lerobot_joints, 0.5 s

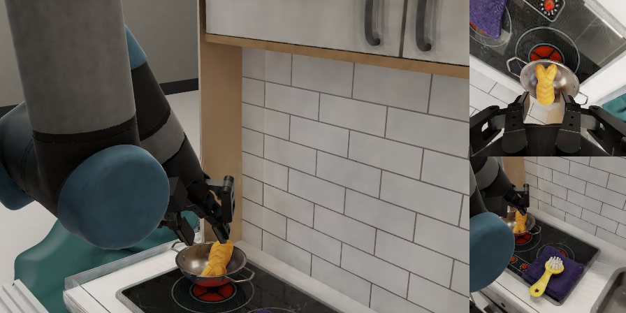R joints -182 -73 158 -205 -84 144, 370 148 77, 50 9 -86, -52 83 -22, 40. Camera -17 -364 392, 62 72 -32, 76 -65 0
{"j1.pos": -181.7, "j2.pos": -72.7, "j3.pos": 158.3, "j4.pos": -205.2, "j5.pos": -84.2, "j6.pos": 144.4, "grip.pos": 47}

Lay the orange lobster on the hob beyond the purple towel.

{"j1.pos": -180.7, "j2.pos": -61.3, "j3.pos": 155.9, "j4.pos": -215.3, "j5.pos": -84.7, "j6.pos": 145.8, "grip.pos": 47}
